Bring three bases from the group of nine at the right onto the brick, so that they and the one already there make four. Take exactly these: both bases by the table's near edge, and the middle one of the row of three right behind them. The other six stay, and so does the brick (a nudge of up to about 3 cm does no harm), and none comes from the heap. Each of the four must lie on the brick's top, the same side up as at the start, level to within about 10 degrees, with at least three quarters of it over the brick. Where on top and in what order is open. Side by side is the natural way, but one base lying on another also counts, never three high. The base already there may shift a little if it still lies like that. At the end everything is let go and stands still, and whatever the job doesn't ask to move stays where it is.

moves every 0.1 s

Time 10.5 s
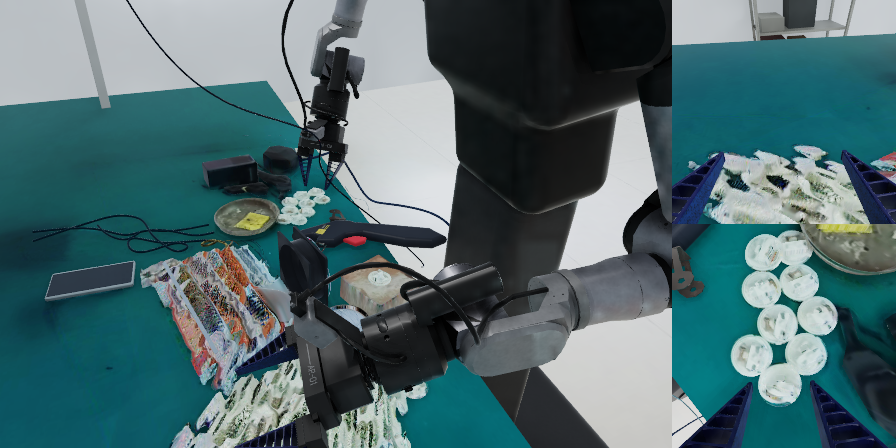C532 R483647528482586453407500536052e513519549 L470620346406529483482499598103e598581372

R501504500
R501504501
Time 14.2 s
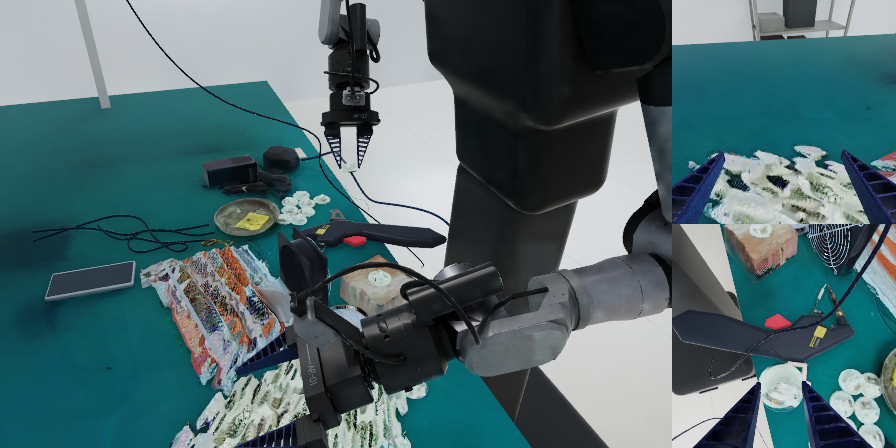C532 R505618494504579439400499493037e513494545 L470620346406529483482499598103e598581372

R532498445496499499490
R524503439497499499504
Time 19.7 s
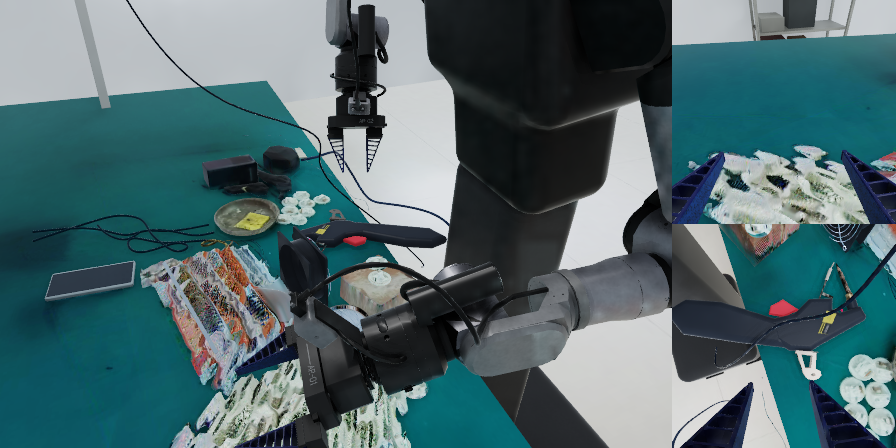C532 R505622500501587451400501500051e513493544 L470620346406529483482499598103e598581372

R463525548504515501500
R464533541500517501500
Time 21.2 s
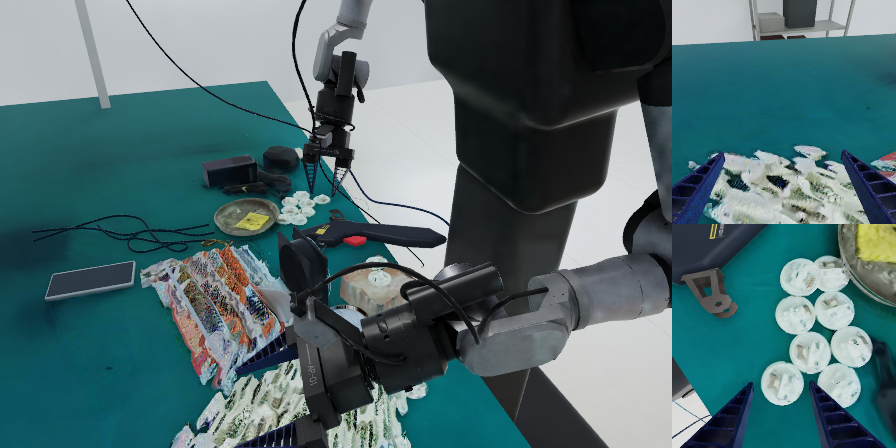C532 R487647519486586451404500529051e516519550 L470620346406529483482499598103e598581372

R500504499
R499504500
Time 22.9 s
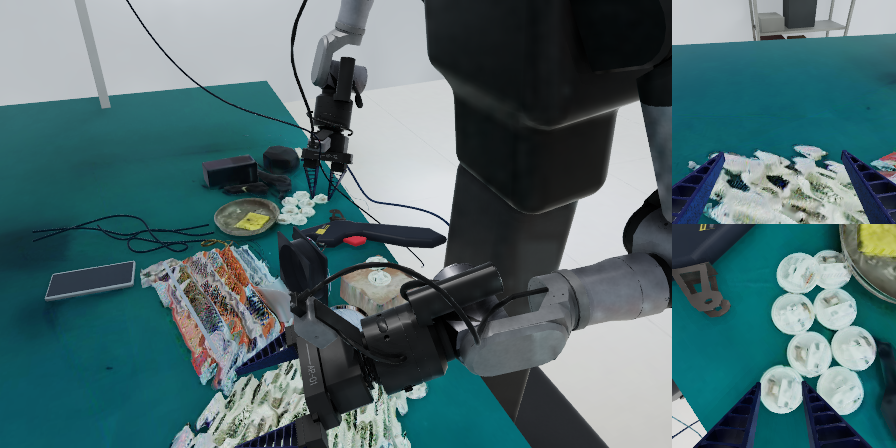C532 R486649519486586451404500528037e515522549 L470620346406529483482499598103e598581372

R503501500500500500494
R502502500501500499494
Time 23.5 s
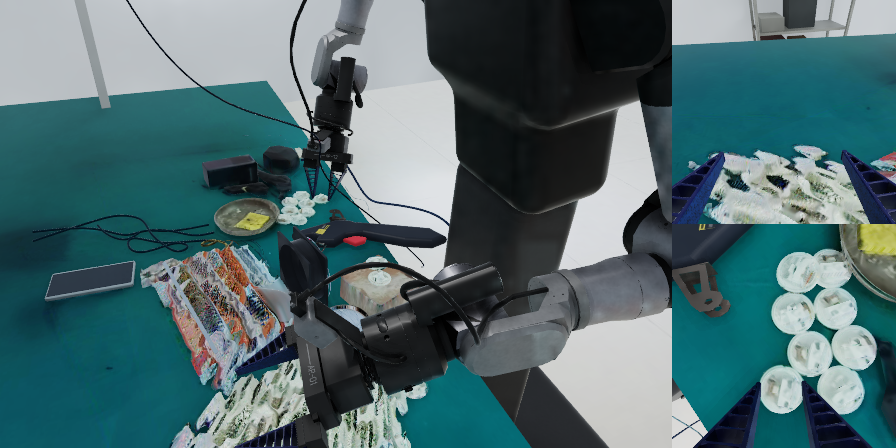C532 R486649519486586452404500529037e515521549 L470620346406529483482499598103e598581372

R502501500
R502493499500499500500
R503484499
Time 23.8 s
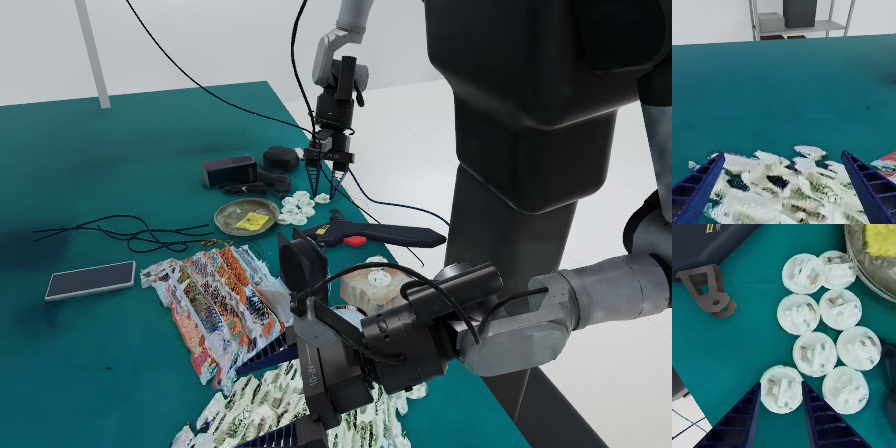C532 R488649518486587452404501528037e515521549 L470620346406529483482499598103e598581372

R506465492497495501500
R510451484494491502500
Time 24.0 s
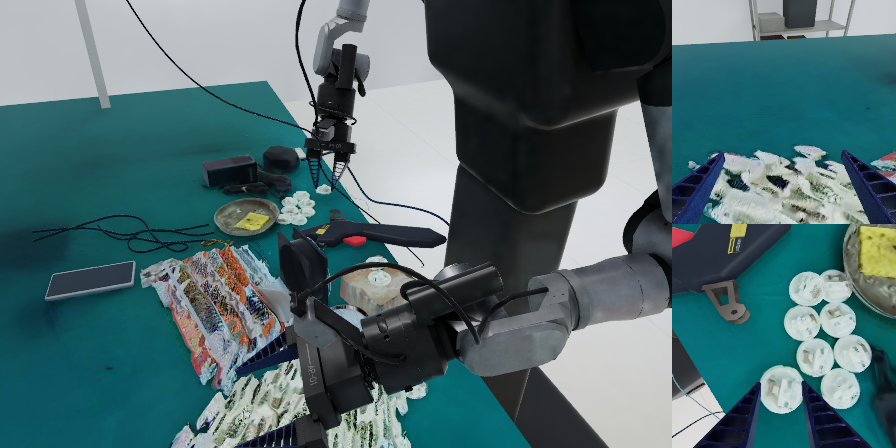C532 R489642517487586450403501526037e516515550 L470620346406529483482499598103e598581372

R519450472492487502500
R525455464491484501500
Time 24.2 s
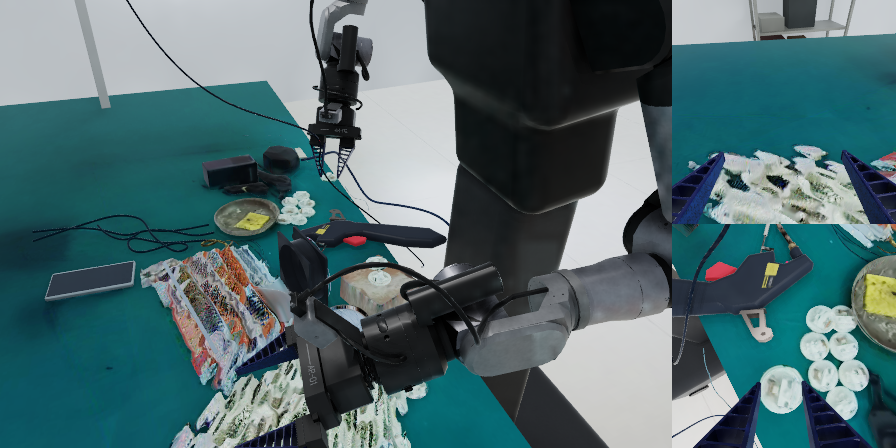C532 R492632513491583445401500516037e515505549 L470620346406529483482499598103e598581372

R530463456490484500500
R531469453490485501500
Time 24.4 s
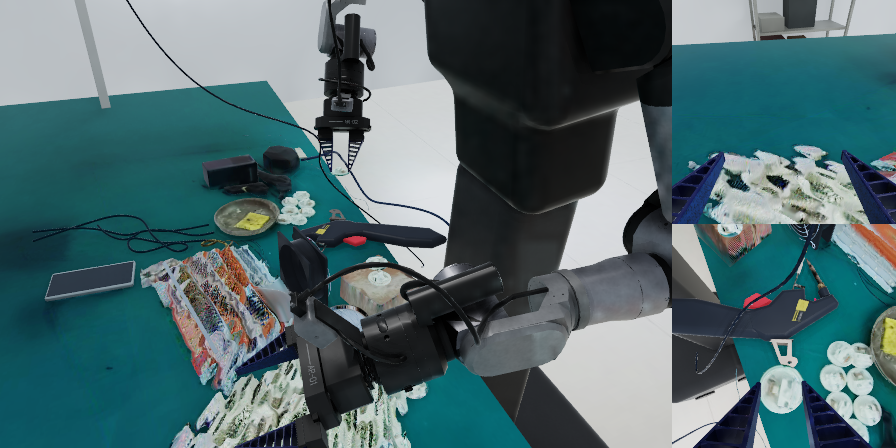C532 R500622502499578437400500501037e514499547 L470620346406529483482499598103e598581372

R531477448492490500500
R530485446494494499500
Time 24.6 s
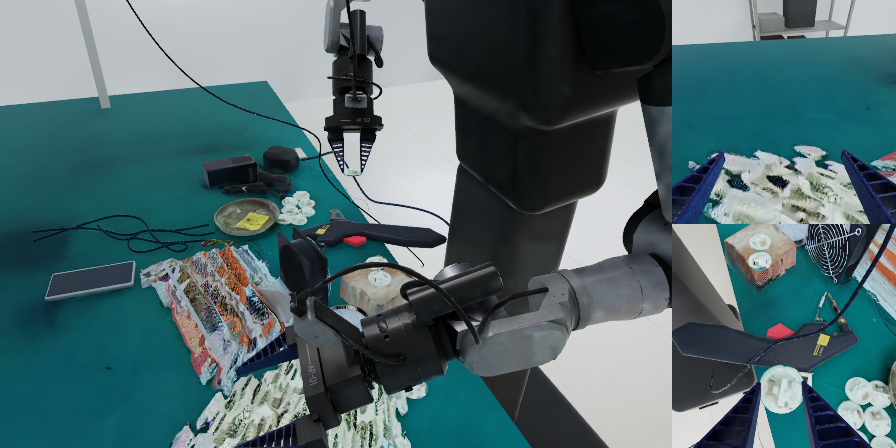C532 R507619491504574433400500495037e513498546 L470620346406529483482499598103e598581372

R526493441496496500500
R522498438
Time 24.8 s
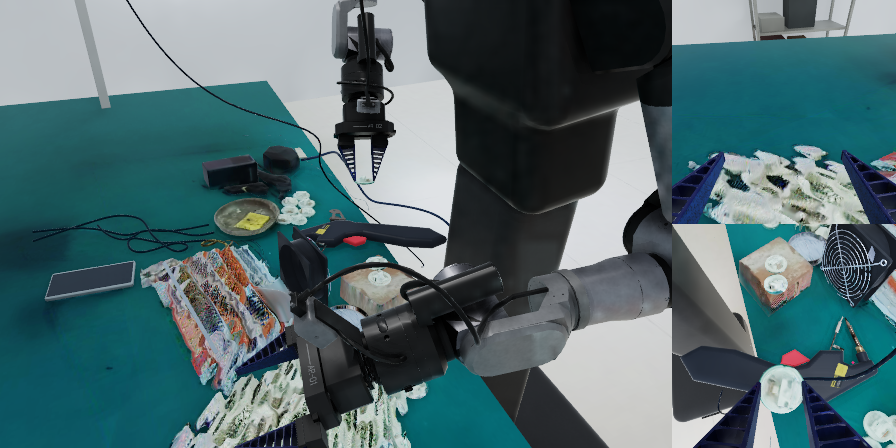C532 R511618483505574433400501493037e513499547 L470620346406529483482499598103e598581372

R516500436499500500500
R511502436500501500500
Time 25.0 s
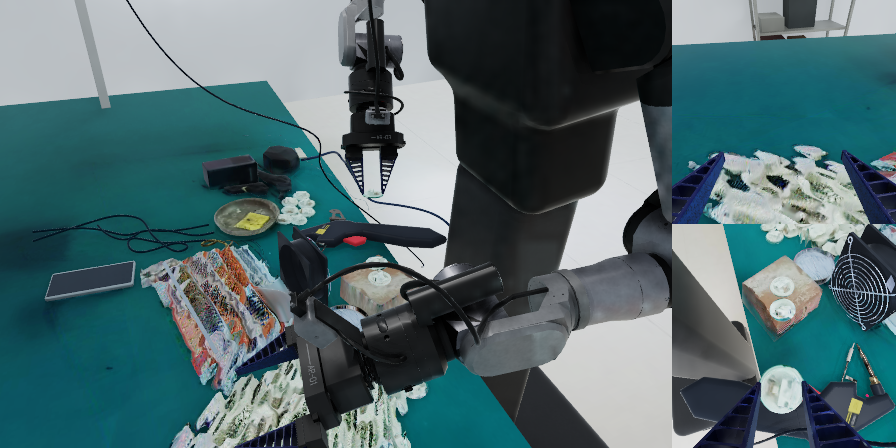C532 R515619467504574433400501494037e514508549 L470620346406529483482499598103e598581372

R507504437
R505504439500500500500
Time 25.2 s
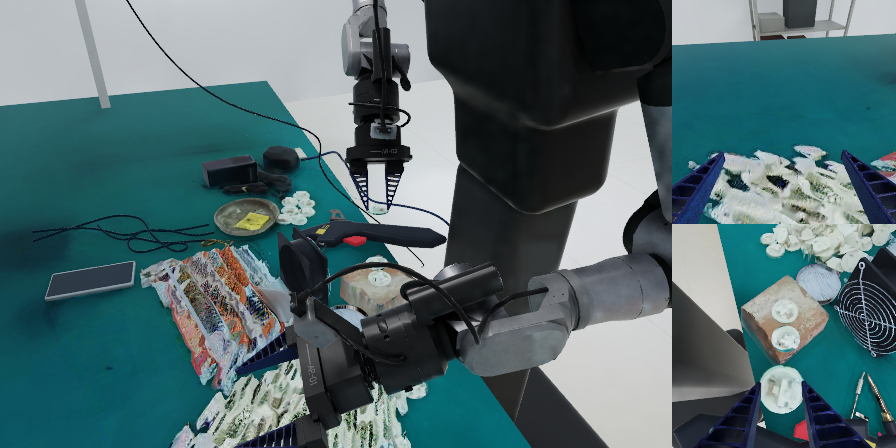C532 R517621455504575434400501495037e513521548 L470620346406529483482499598103e598581372

R501507441501500500500
R500508441502500500500
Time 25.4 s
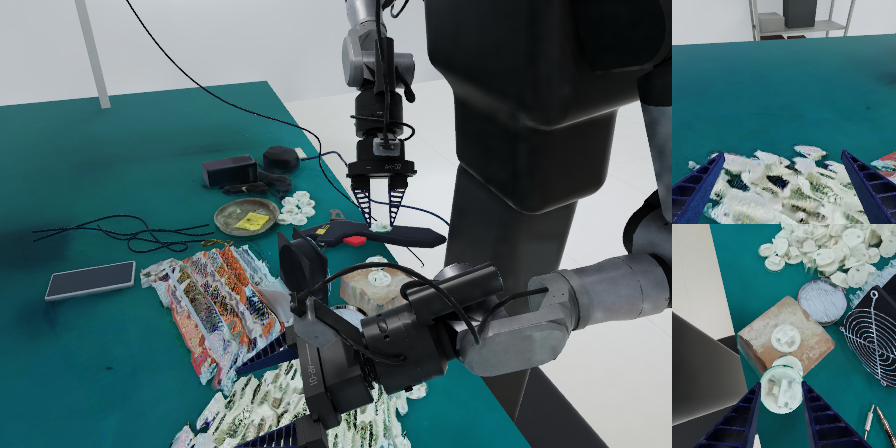C532 R517622446504575434400501495037e512532546 L470620346406529483482499598103e598581372

R499512442504501501500
R497515442506501501500
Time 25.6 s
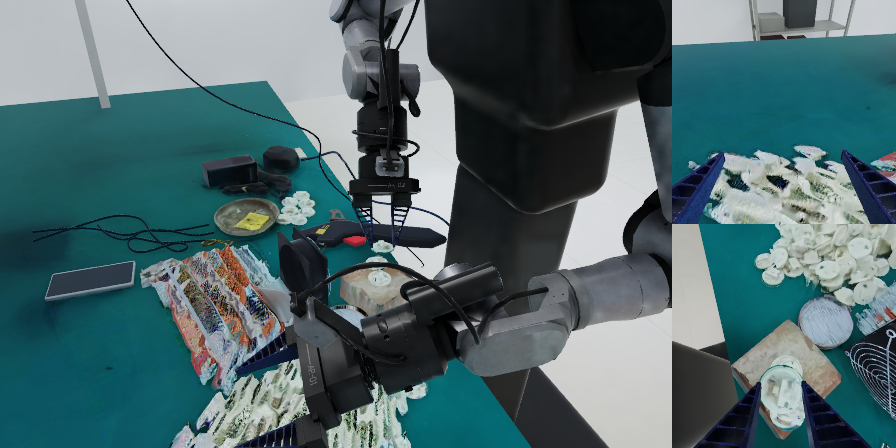C532 R518626430503578438400501496037e510551535 L470620346406529483482499598103e598581372

R497519454508501500500
R496522466509502500500
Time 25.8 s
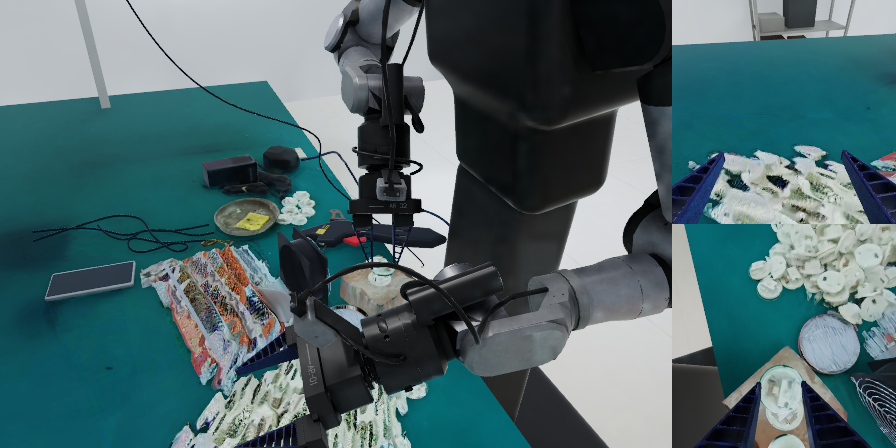C532 R517630421502582443400501497037e507562524 L470620346406529483482499598103e598581372

R497521483509502500500
R498515492507501501500
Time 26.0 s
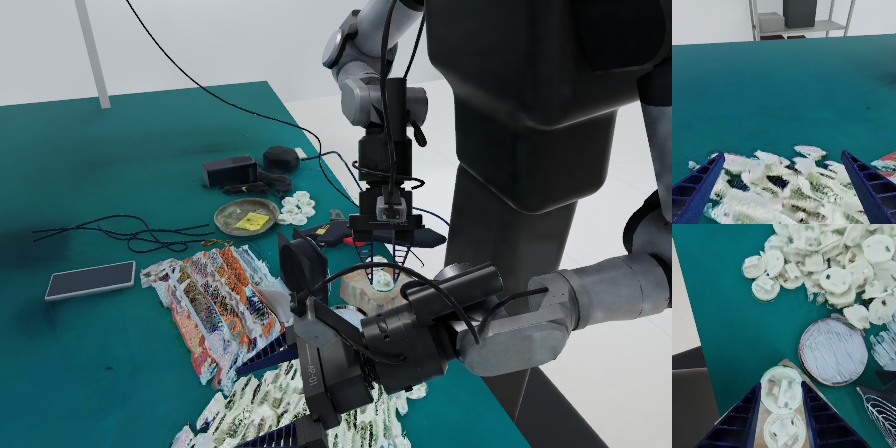C532 R517634418501585448400501499037e507567516 L470620346406529483482499598103e598581372

R499508499504501501500
R500502500
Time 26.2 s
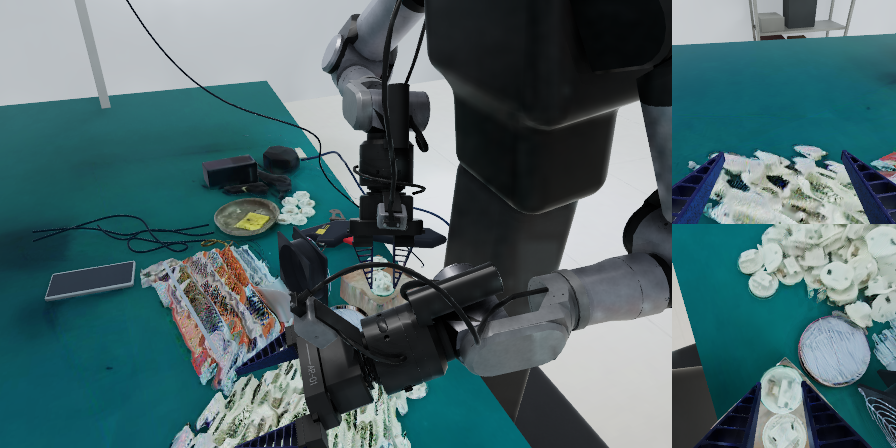C532 R517635418501586449400500499037e507568514 L470620346406529483482499598103e598581372

hold
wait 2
R499502501
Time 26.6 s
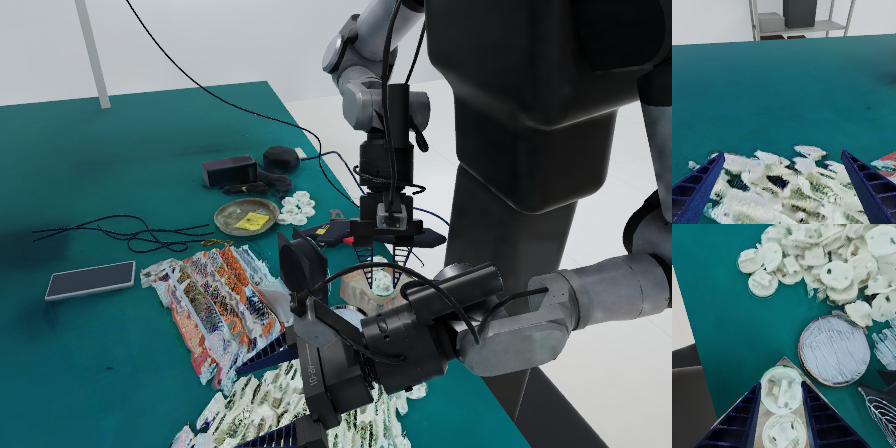C532 R517635418501586449400500499037e507568514 L470620346406529483482499598103e598581372

R499503500
R500503500
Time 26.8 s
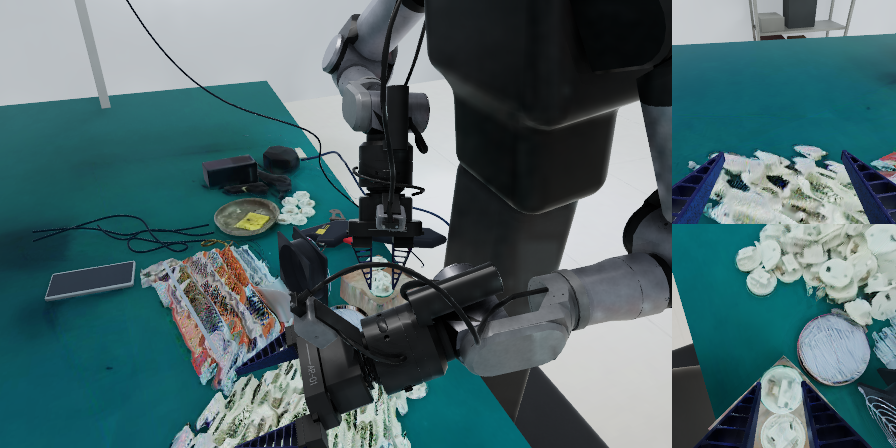C532 R517636418500586450400500500037e507568514 L470620346406529483482499598103e598581372

R500503500
R500504500
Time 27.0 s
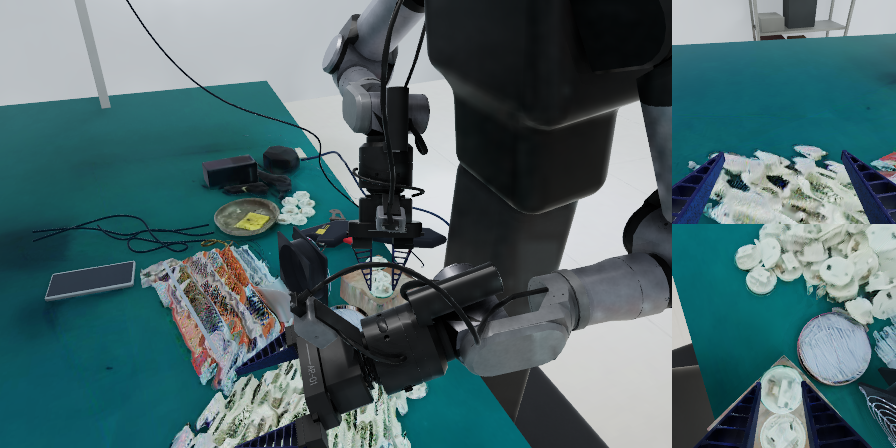C532 R517636418500586450400500500037e507568514 L470620346406529483482499598103e598581372

R500503500
R500503500
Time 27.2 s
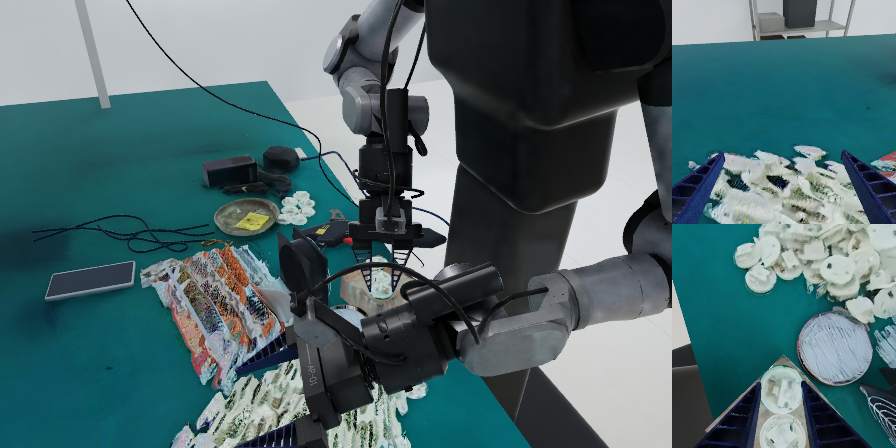C532 R517637418500586450400500500037e507568515 L470620346406529483482499598103e598581372

R500503499
R500503499
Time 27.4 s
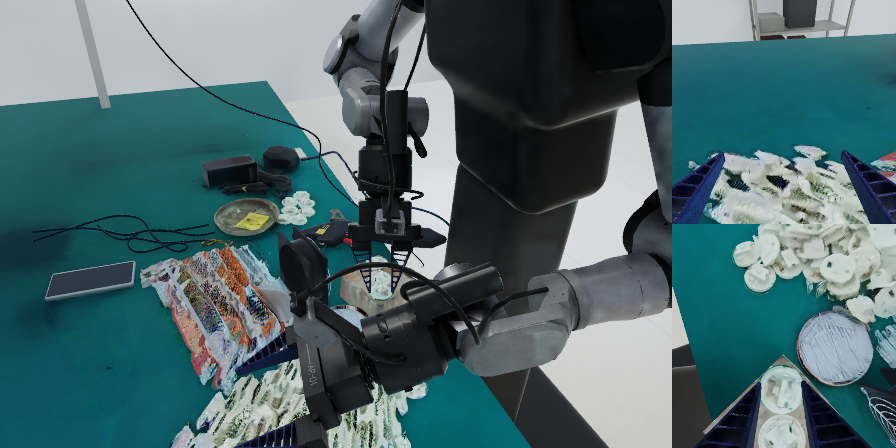C532 R516638418500587450400500500037e507568515 L470620346406529483482499598103e598581372

R501503499
R501503500
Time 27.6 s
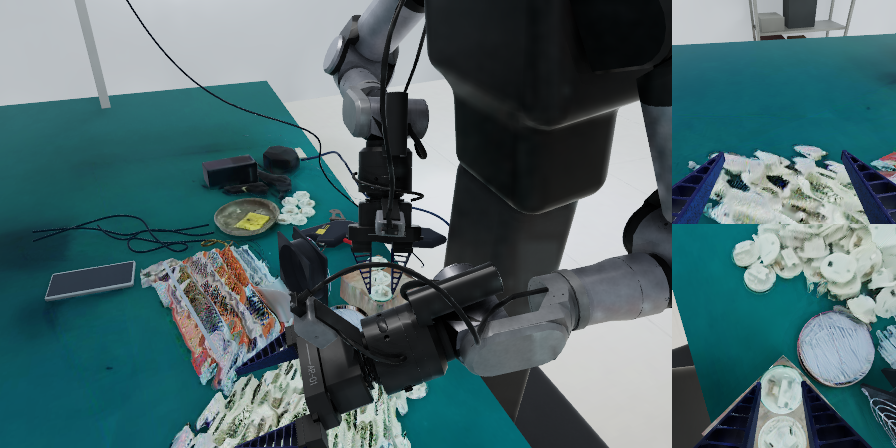C532 R517639418500586450400500500037e508568514 L470620346406529483482499598103e598581372

R501502500
hold
